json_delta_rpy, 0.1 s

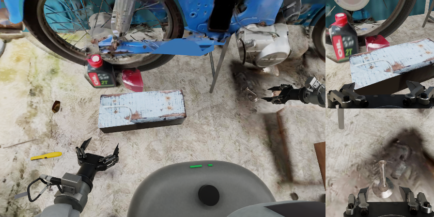R 532 -401 97, 40 32 -86, 75 -65 11, 59. L 287 347 232, 77 -20 -61, -24 -97 1, 97. Camera 161 204 934, 33 -9 -94, -3 -100 9

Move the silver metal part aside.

{"right": {"position": {"x": 4.9, "y": 3.8, "z": -9.3}, "grip": 0.52}}
